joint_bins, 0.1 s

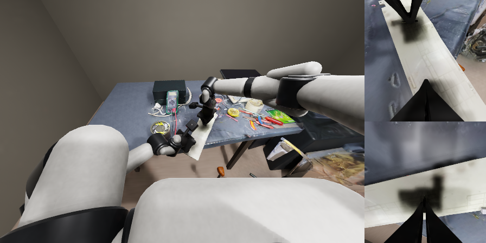R joints -68 12 -77 -63 57 67 -19, 522 -73 42, 0 1 -100, 78 -63 -1, 4. L joints -1 51 -41 -137 26 40 2, 418 4 32, 50 -59 -63, -77 -64 -1, 0. Torso joints 689. Base. Camera 65 58 548, 68 0 -73, 0 -100 0

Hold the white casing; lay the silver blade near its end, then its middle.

130 131 128 122 135 129 138 0 128 128 128 128 128 128 128 0 128 128 128 128
